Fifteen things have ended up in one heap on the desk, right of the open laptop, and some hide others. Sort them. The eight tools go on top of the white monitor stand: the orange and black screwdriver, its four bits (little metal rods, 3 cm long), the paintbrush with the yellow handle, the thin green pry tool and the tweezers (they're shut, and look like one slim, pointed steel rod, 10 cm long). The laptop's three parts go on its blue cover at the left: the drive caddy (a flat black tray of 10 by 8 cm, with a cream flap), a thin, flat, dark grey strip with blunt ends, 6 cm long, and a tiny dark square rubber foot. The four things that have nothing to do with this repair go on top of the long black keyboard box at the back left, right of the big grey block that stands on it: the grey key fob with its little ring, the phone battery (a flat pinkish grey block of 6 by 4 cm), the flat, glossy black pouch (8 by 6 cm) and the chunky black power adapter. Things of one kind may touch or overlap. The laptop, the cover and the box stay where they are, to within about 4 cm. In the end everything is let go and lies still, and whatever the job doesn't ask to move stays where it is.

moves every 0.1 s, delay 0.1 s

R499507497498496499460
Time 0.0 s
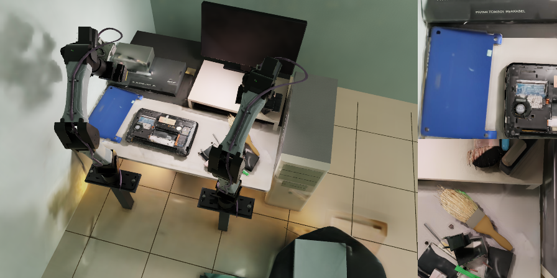C560 R546749433509589544597502477094 L413748463511588546598499478094

R498514493497493499460
R495525488495486498460
R493530484495481497466
R493530482496478496476
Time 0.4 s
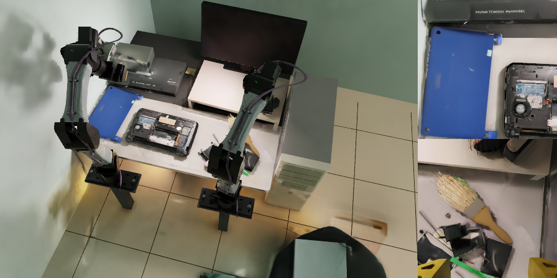C560 R545756430506592538599500484038 L413748463511588546598499478094

R493530483497476496492
R492530485497474496500
R492531485497473497500
R492532485498473498500
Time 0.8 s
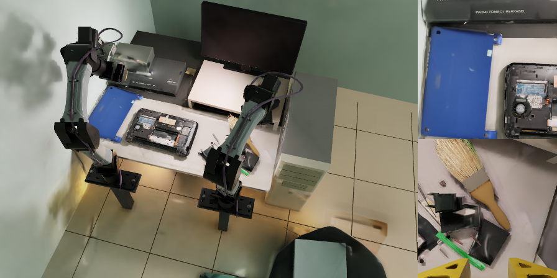C560 R543767424500595531600498506022 L413748463511588546598499478094

R492532485498473498500
R491533485498472499500
R491532485499472499500
R491533485499473500500
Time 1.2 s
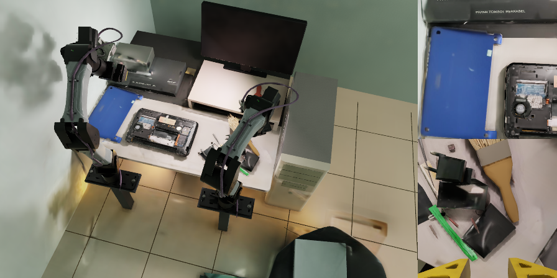C560 R541779418494597524595498530022 L413748463511588546598499478094

R491534485500473501500
R491534487501475502500
R492533489501478502500
R494522494502483501500
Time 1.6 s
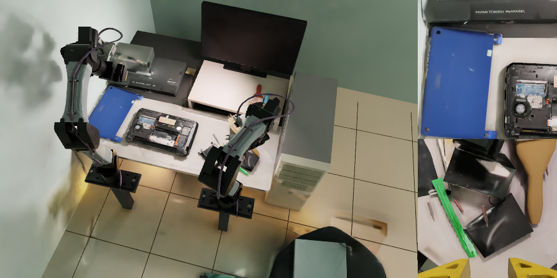C560 R539792412488598517586502551022 L413748463511588546598499478094

R495518497503487501500
R496516499503491501500
R495518497502493502500
R494516497501494503500
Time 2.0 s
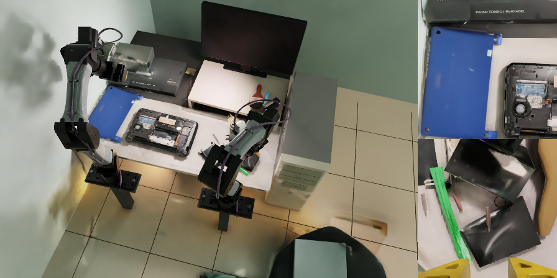C560 R539799411487598516579500562022 L413748463511588546598499478094

R495511498502496503500
R495510499501497503500
R495510499501498503500
R494510498500498503500
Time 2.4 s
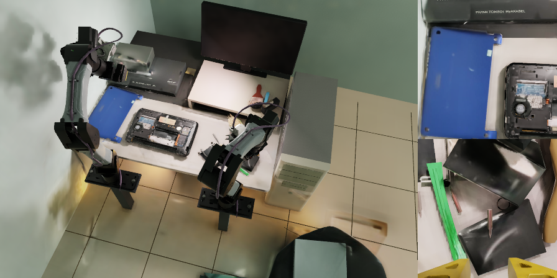C560 R539802410487598517577499564022 L413748463511588546598499478094

R494511498500499504500
R494511498500499504500
R494509498500499504500
R494505498500499504500
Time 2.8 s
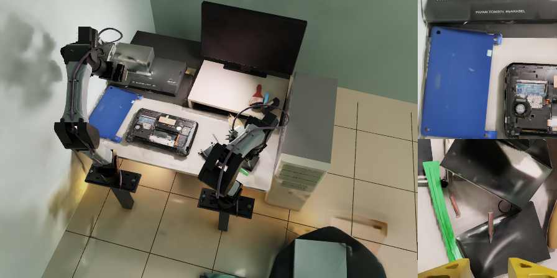C560 R539805410487598517576499565022 L413748463511588546598499478094

R494503498500499504500
R494502497499499504500
R493502496499500504500
R493502496499500504500
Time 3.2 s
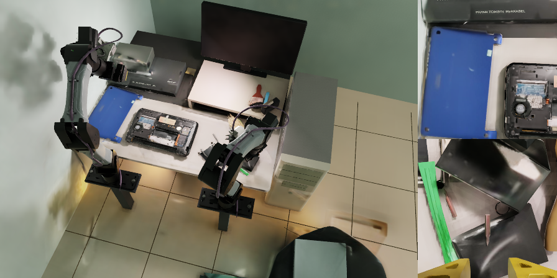C560 R539806411487598518576498565022 L413748463511588546598499478094

R493502496499500504500
R493502496499500504500
R493502496499500504500
R493502496499500504500
R494502497499500504500
R495501497499500503500
R497500497
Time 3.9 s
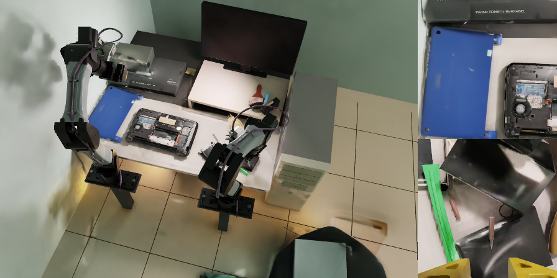C560 R539806410486597518576499565022 L413748463511588546598499478094

R497501497
R497501497
R497501497
R498500498
R498500498
R498500498
R498500498
R498500498
R498500498
R498500498
hold
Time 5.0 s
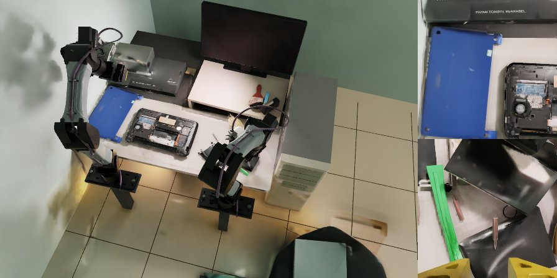C560 R538806410485597517576500565022 L413748463511588546598499478094

hold
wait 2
R501503501
R501506502
R501507502
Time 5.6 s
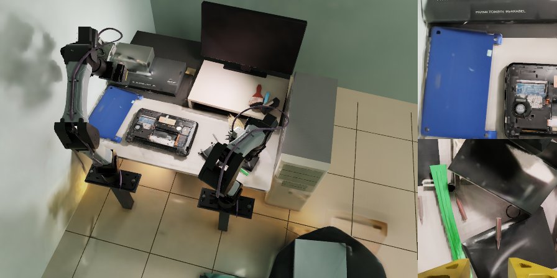C560 R538806410484597517576501565022 L413748463511588546598499478094

R502508503501501500500
R503508505
R503508506
R503508506
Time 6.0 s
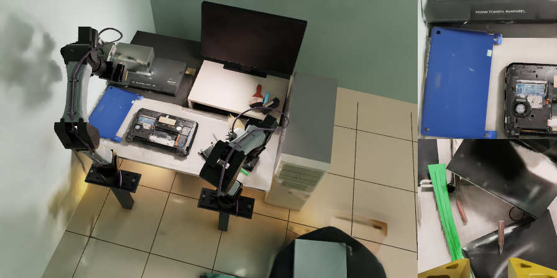C560 R538809410483597516576503565022 L413748463511588546598499478094

R504508506502502499500
R503507506
R503508506
R503508505
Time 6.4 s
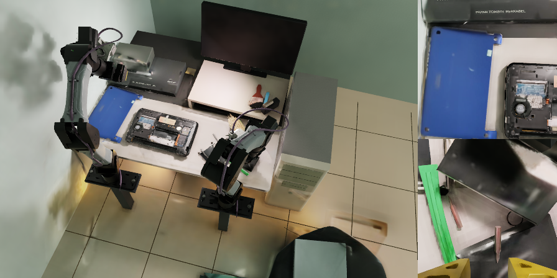C560 R538811410483597516576503565022 L413748463511588546598499478094

R503508505
R502508504
R502509504
R502508504
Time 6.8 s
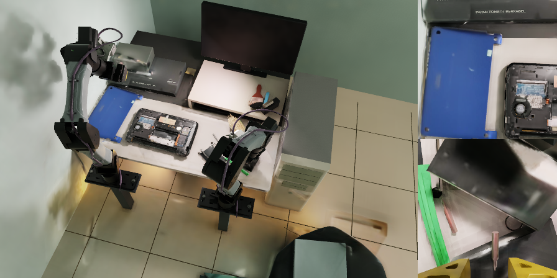C560 R538814411483597516576503565022 L413748463511588546598499478094

R502509504
R502509505
R502508504
R502508504
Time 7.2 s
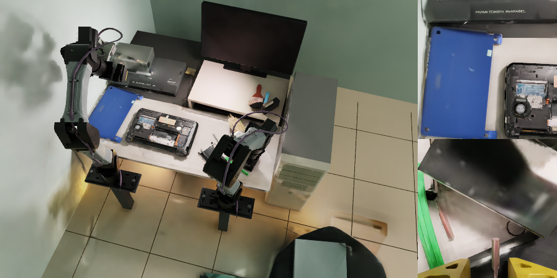C560 R538816411483597516576503565022 L413748463511588546598499478094

R502508504
R501510503
R500500500500500500500
hold
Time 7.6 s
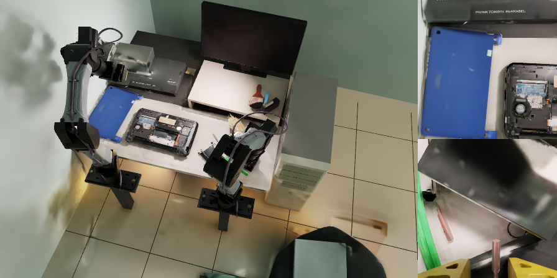C560 R538817411483597516576503565022 L413748463511588546598499478094

R500499500
hold
R501499501501500499478
R501499501501500499478
R500500500500500500493
hold
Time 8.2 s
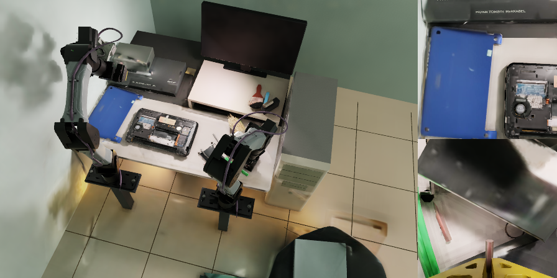C560 R538817411483597517576502565003 L413748463511588546598499478094

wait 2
R500492500
R500485500
R501473502
R503461505502501498498
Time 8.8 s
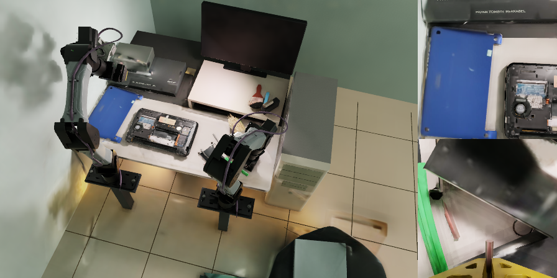C560 R538816410481597515576505565003 L413748463511588546598499478094

R503454511502506498498
R500454512500511499497
R499458516498518500498
R498462520497524500498
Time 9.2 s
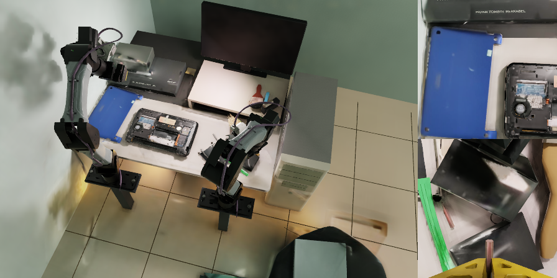C560 R539803414484597518579502561003 L413748463511588546598499478094

R499470519497525499498
R502476517497524499498
R503487509497518498498
R505492505498512498498
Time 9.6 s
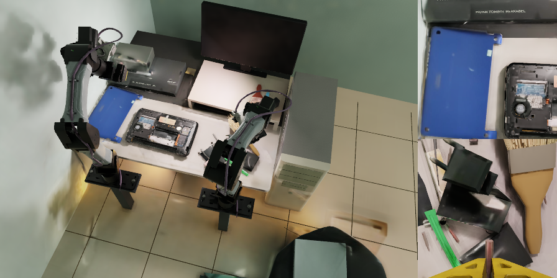C560 R538794420486597520589503545003 L413748463511588546598499478094

R505495502499507497498
R505495503500505497498
R505495504500503497497
R505495505501502496497
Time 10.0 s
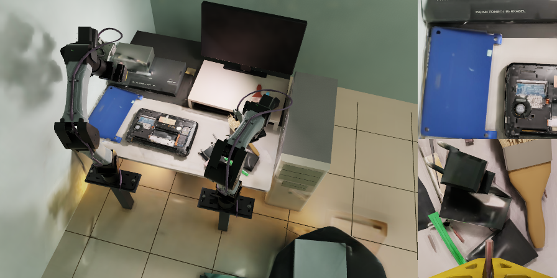C560 R537794420487597518592505539003 L413748463511588546598499478094

R505495505501501496498
R506495505501501496498
R506495505501501496498
R506495506501501496498
R506494506502501496498
R505494506502501496498
R505494506502501496498
R505494506502501496498
R505494506502501496498
R505494506502501496498
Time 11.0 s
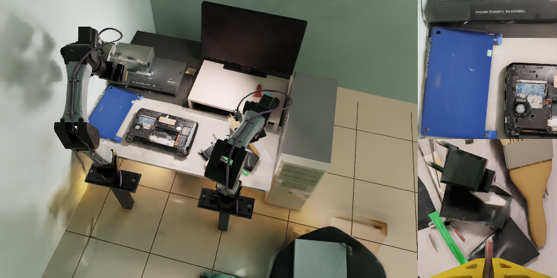C560 R537794420487598518592506538003 L413748463511588546598499478094

R505494505502501497498
R504496503
R502498501
hold
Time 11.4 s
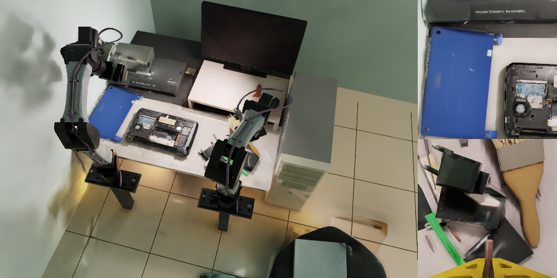C560 R538793420489598518593504537003 L413748463511588546598499478094

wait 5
R501499508500502499498
R501499516500504499498
R501499529500506499498
R501501537500509500498
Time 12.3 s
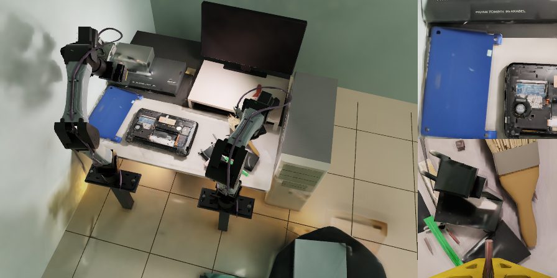C560 R538792423490598518593503536003 L413748463511588546598499478094

R501502542500511500498
R502501544501512500498
R502501545501513499498
R502501545501513499498
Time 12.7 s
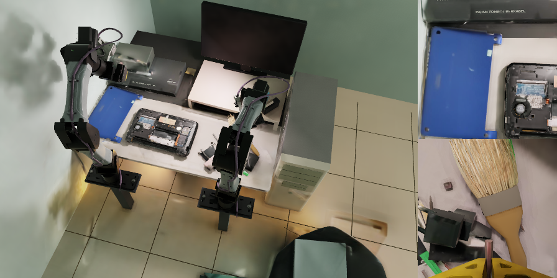C560 R538792435492598519596503528003 L413748463511588546598499478094

R502502544501513499498
R502502544500514500498
R502503544500514500498
R501503544500513500498
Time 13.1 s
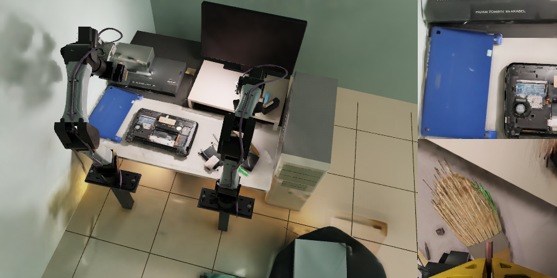C560 R538791449495598520599502517003 L413748463511588546598499478094

R501504542500513500498
R501504542500513500498
R501505541499513500498
R500506540499513500498
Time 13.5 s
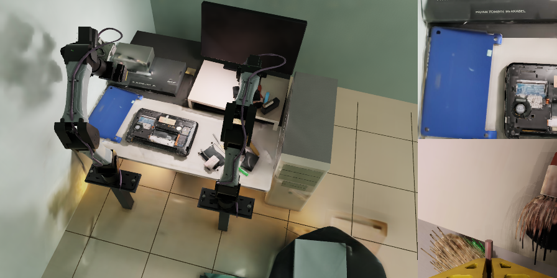C560 R538790464498597523600501506003 L413748463511588546598499478094

R500509538498512500498
R500512537498511500498
R500512524497508500498
R501517519497507500498
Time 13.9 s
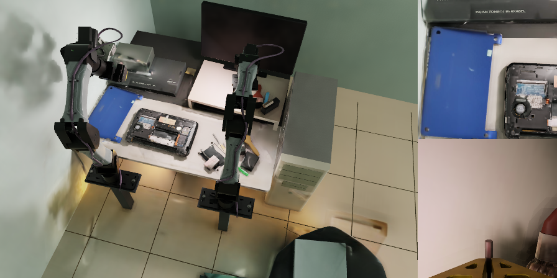C560 R538790478500597525600501495003 L413748463511588546598499478094

R501519516496505500498
R502520520497505500498
R501518515497503500498
R500519509497502500498
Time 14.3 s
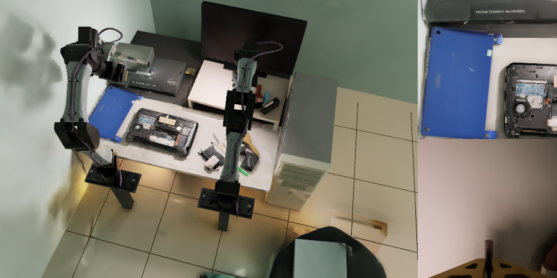C560 R538793484501597524599502490003 L413748463511588546598499478094

R500518507
R501518508
R501518509
R500516508
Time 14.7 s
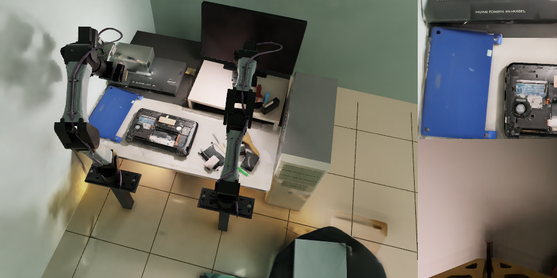C560 R539796485501597522599502488003 L413748463511588546598499478094

R500515508
R501516507
R501518507
R500519506
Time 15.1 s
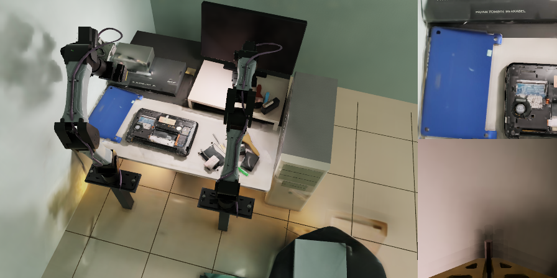C560 R539797486501597523599502488003 L413748463511588546598499478094

R500519504
R500520502
R500519501
R500519500
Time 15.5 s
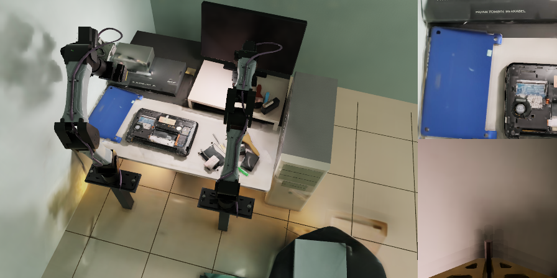C560 R539798488501597524599502488003 L413748463511588546598499478094

R499518500
R499518500
R500518500
R499518500
R499518500
R499518500
R499518500
R500518500
R499516499
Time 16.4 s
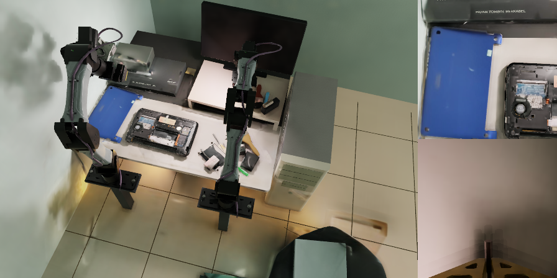C560 R539799488501597524599502488003 L413748463511588546598499478094

R500511499
R500504500
R500503500
R500503500
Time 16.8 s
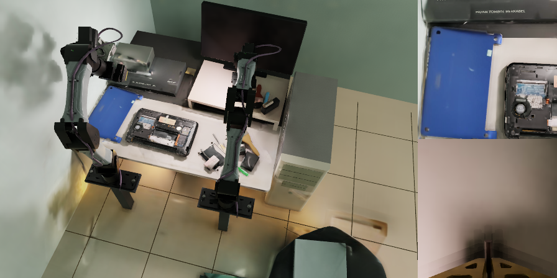C560 R539801488501598522599502488003 L413748463511588546598499478094

R500503499
R500503499
R500503499
R500503499
R500503499
R500503499
R500502499
R500502499
R500502499
R500502499
R500502499500500500514
R500501500500500500514
R500501500500500499511
hold
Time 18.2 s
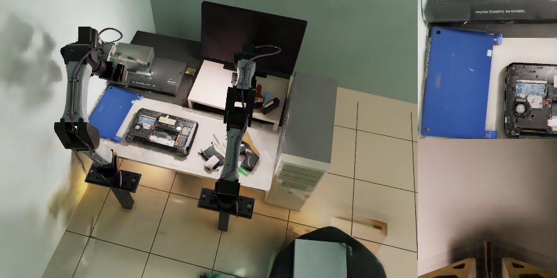C560 R539802488501598522599501488016 L413748463511588546598499478094

hold
hold
R500492498
R499485496
R498477486500499500500
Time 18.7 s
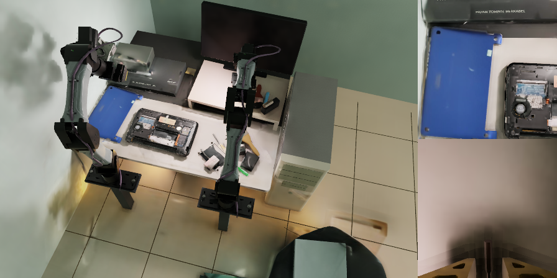C560 R539802488502598522599501488016 L413748463511588546598499478094

R496468477
R494464467500496500500
R493462460501493499500
R492469457501489499500
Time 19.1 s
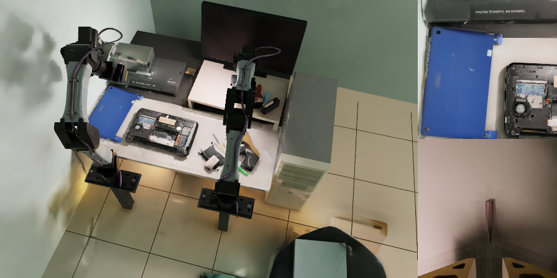C560 R538799481501598519599501489016 L413748463511588546598499478094

R491479455500487498500
R491486457499485498500
R491488460500484498500
R491487462501484498500
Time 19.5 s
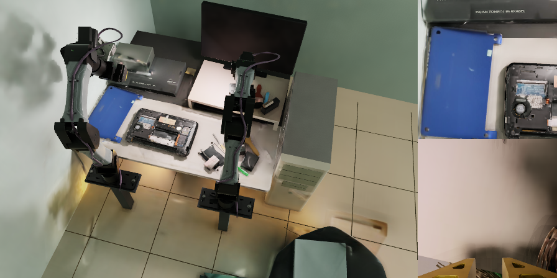C560 R535796466501599514600499499016 L413748463511588546598499478094

R491486461502484498500
R491486461502483499500
R491487461502483499500
R491489461501483499500
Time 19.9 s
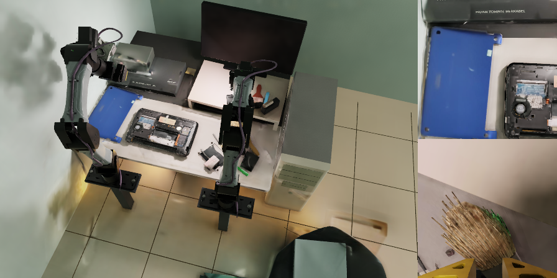C560 R533795452500599512599498513016 L413748463511588546598499478094

R490491460500484500500
R490491459500483500500
R489492456499483501500
R488492455499483501500
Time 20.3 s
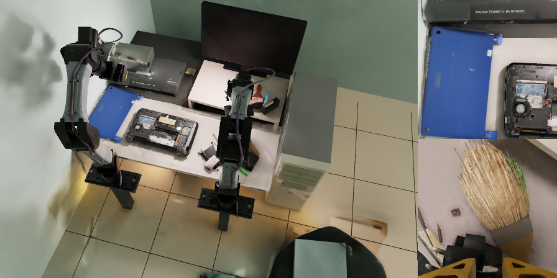C560 R531794440500599511596497527016 L413748463511588546598499478094

R487493454498483501500
R487494454498483502500
R487495453497483502500
R487496452497484502500
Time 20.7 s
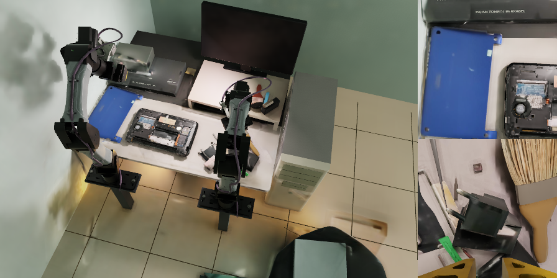C560 R528793427500600509592496540016 L413748463511588546598499478094

R487498452496484502500
R487504453496484503500
R487510454496484503500
R488520460496486503500
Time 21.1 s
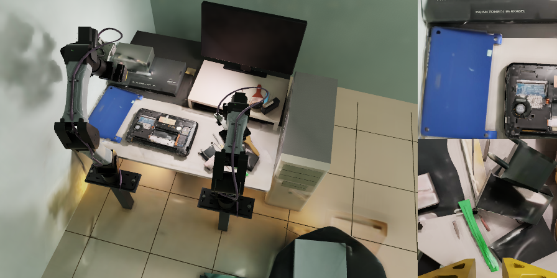C560 R526794414499600508585497552016 L413748463511588546598499478094

R490524468497488503500
R492519480499491503500
R494517491501494503500
R495515498503496503500
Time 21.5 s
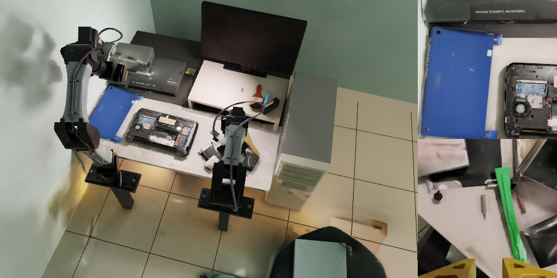C560 R524802403498600501580501560016 L413748463511588546598499478094

R495516500502497503500
R495513500502497503500
R496509501503497503500
R496508501502498503500
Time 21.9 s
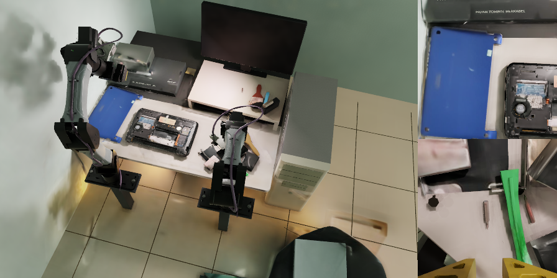C560 R524807403498600502579501561016 L413748463511588546598499478094

R496507500502498503500
R495507500501498503500
R495508499501498503500
R496508499500499503500
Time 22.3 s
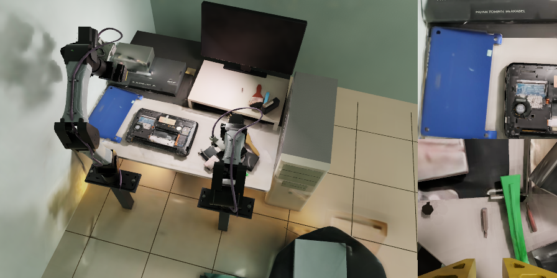C560 R524810403498600503579500562016 L413748463511588546598499478094

R496506499500499503500
R496503500500499503500
R496500499501499503500
R496499498500499503500
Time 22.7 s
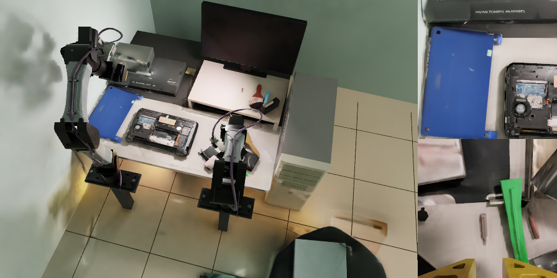C560 R524812403498600503579500562016 L413748463511588546598499478094

R495499497500499503500
R495499497500498503500
R495499497500499503500
R495499497500499503500
R495499497500499503500
R495499497500499503500
R495499497500499503500
R496499497
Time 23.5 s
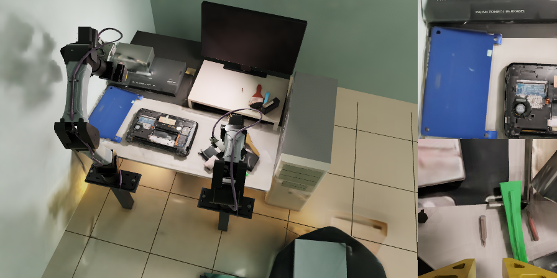C560 R523812403497600504579500562016 L413748463511588546598499478094

R497499498
R499499499
hold
hold
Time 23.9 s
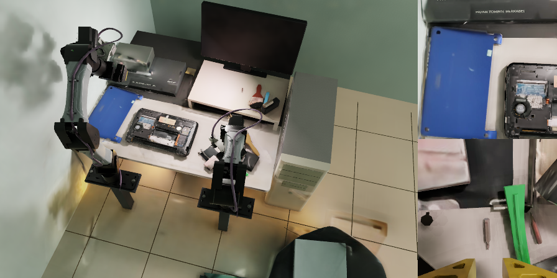C560 R523812404496600505578501562016 L413748463511588546598499478094

hold
R500502499
R500506499
R500507499
R500509500
R500508502
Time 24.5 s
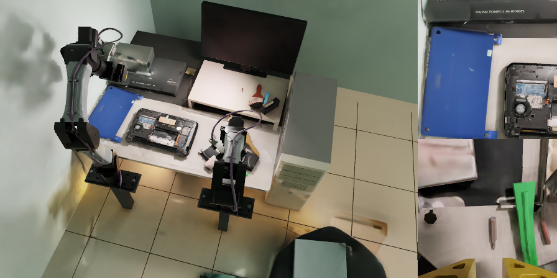C560 R522814402495600503578502563016 L413748463511588546598499478094

R500509503
R500509503
R501510503
R501509502
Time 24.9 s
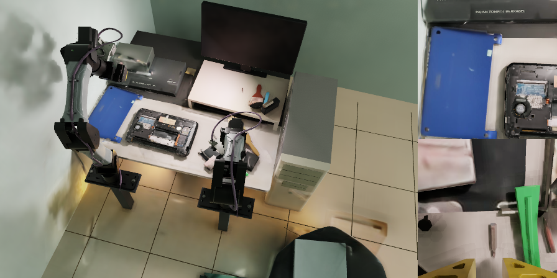C560 R522816402495600503578502563016 L413748463511588546598499478094

R501509502
R500509503
R500509503
R500509503
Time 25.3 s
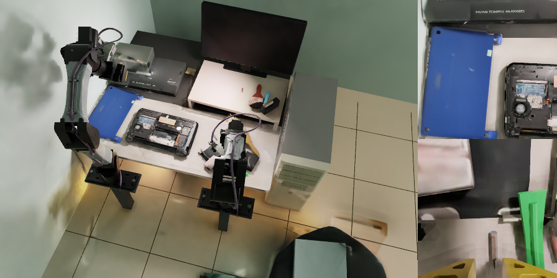C560 R522819402495600503578502563016 L413748463511588546598499478094

R501509502
R501509502
R501509502
R500500500
